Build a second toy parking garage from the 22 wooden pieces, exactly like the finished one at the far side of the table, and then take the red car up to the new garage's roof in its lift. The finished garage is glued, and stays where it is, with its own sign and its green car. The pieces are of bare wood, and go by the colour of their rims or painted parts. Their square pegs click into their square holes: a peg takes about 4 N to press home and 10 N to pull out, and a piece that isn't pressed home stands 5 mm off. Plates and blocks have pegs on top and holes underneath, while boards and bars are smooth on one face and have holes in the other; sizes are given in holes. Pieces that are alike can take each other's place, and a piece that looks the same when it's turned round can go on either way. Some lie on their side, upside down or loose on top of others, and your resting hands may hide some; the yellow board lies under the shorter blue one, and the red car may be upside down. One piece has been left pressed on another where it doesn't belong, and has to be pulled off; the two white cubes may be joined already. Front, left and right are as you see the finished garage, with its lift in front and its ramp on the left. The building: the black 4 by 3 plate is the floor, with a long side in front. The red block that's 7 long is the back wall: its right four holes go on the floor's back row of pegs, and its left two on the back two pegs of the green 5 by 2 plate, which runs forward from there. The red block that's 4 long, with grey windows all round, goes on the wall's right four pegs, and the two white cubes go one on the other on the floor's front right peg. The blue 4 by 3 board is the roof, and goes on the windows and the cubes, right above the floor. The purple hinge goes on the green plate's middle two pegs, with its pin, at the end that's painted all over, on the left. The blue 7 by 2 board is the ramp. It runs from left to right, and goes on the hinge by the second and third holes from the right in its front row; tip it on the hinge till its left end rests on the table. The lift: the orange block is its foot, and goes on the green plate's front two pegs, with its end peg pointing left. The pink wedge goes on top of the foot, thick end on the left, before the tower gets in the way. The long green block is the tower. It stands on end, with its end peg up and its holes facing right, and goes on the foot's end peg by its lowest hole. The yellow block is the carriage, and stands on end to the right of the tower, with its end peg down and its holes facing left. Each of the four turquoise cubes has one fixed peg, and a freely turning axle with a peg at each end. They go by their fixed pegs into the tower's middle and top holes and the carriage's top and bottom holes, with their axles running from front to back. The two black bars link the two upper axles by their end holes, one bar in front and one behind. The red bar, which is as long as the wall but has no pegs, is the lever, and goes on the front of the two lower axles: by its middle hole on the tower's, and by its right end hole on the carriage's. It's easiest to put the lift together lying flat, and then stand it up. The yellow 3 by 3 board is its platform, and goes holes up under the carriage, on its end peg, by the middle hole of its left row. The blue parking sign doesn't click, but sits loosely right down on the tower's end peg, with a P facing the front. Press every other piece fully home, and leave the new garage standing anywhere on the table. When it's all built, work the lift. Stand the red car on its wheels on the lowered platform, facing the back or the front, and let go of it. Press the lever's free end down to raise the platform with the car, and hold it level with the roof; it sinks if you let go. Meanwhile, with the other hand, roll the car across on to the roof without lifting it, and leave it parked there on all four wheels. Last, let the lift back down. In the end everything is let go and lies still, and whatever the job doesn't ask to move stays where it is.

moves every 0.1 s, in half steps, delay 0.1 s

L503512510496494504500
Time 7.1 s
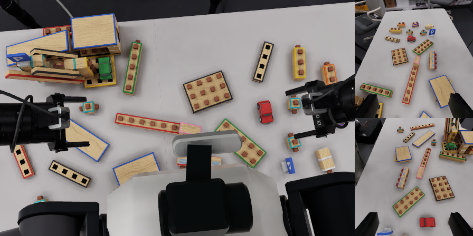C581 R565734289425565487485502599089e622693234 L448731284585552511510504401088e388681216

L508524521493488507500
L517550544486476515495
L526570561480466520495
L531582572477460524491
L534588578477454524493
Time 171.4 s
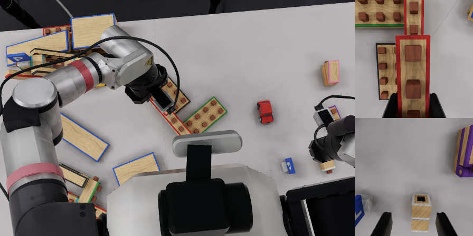C581 R604793274498600498595503531054e627673254 L482785312517597481425500434031e434692282

R510510499
R502504498
hold
hold
L500506500
L498512498
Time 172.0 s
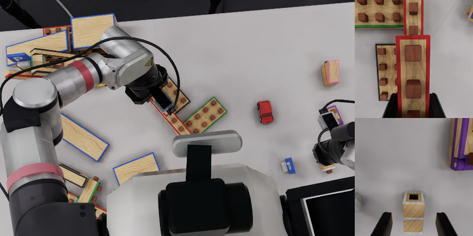C581 R607795272500600500595500530054e627674252 L482786312517597481425501434031e434692282

L498514500
L498514500
L498510502
L496508502
L498504502
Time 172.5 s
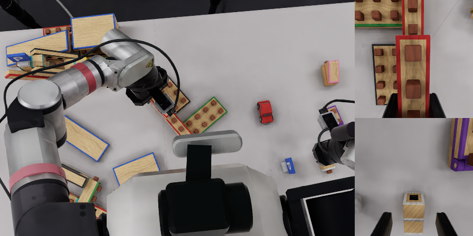C581 R607795272500600500596500530054e627675252 L482788311517597481424500434031e435694281

hold
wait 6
L500502500
L500504500
L500504500
L500504500
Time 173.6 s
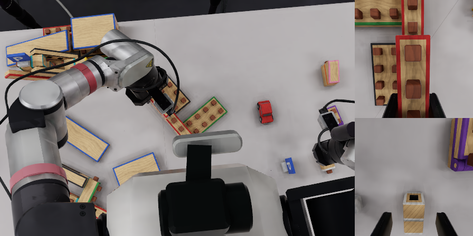C581 R607795272500600500596500530054e627675252 L482789312517597481425500434031e436694281

L502504500
L500504500
L500504498
L500506498
L500506500
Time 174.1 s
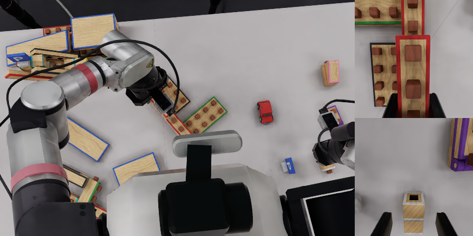C581 R607795272500600500596500530054e627675252 L482790312517597481425501434031e437695281

L500506500
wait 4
L500504498
L500504498
L500506500
L500508500
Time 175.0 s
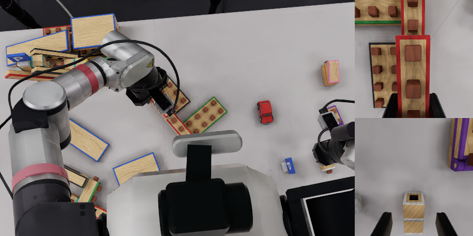C581 R607795272500600500596500530054e627675252 L482791312517597481424500434031e437695281

L500508498
L500506498
L500506498
L500508498
L500508498
L500508498
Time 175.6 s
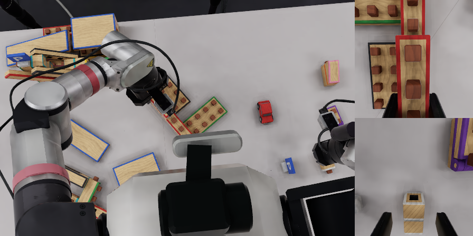C581 R607795272500600500596500530054e627675252 L482792312517597481424500435031e438695281

L500508498
L500508498
L500506498
L500506498
L500506498
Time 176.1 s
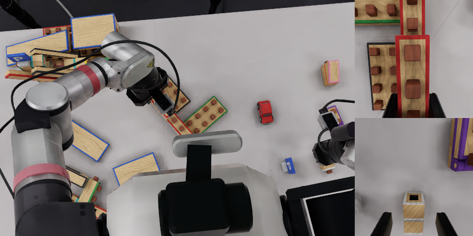C581 R607795272500600500596500529054e627675252 L482792312517597481425500434031e438696281

L500508498
L500508498
L500500500
hold
hold
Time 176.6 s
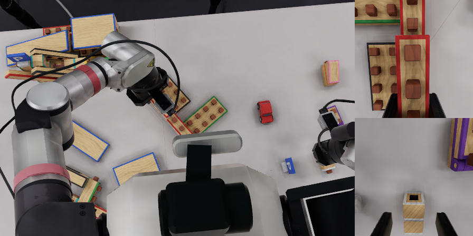C581 R607795272500600500596500529054e627675252 L482792312517597481425500434031e439696281

hold
hold
R500504498 L500500500500500500514
R500510498 L500500500498500500514
R500522496 L498490502498500500512
R501530494 L496480504
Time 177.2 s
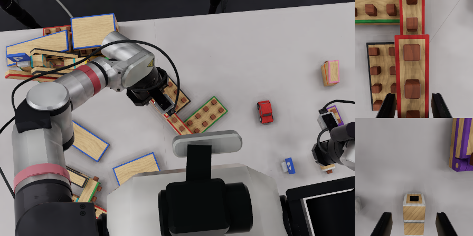C581 R607797272499600500596501529054e627676252 L482792312517596480424500434043e438695281

R500532496 L493460511
R500532500 L491446513
R500522502 L493454513
R500514502 L495470508
R500508502500500498460 L498484504
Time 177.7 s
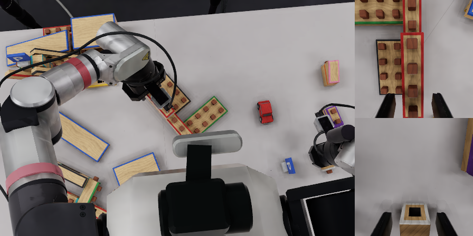C581 R607804271500600500596500529054e625682251 L480783314517596480425500434044e433691282

R498502502500500500460 L500494504
R500500502500498500461 L500498502
R502500500500498500470
R504500502500498498470
R504498502500498498470
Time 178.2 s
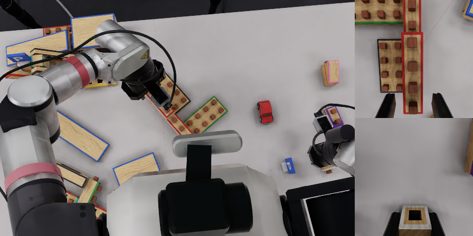C581 R607805271500600500596500529031e625683251 L480782314517596480425500434044e433690283

R502498500
R500500500
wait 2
R500494500 L508488497502494496500
R500486500 L517476494503486492500
R492470503500506504490 L536458488502472482500
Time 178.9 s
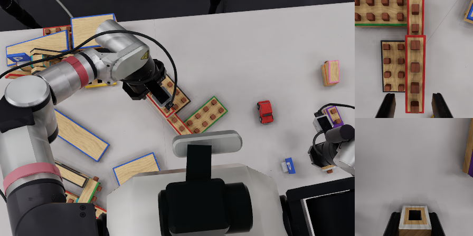C581 R607804271500600500595500530031e625682252 L482780314520596481427502432044e430690282

R483456506499512506490 L554446482501462474500
R460442518499526514490 L571438473500452464500
R439434526496538522490 L580438470498446460500
R417436539495550528490 L580440468493446457505
R403438546493558531490 L582442469491448453505
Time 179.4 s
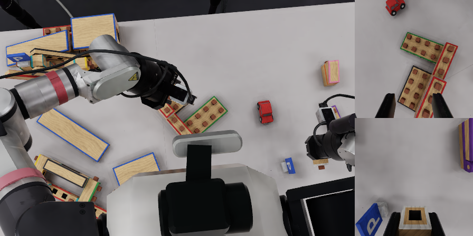C581 R597791275487599498599513506031e627673253 L499765309552585496465517408045e418689275

R396446549486562535490 L573456472489454457500
R394454551482562536490 L565468471486460460500
R390458553478562536490 L547482479489474471500
R390460551474562537490 L532492483494484479500
R390462551470558537490 L515498496497492492500e502522480
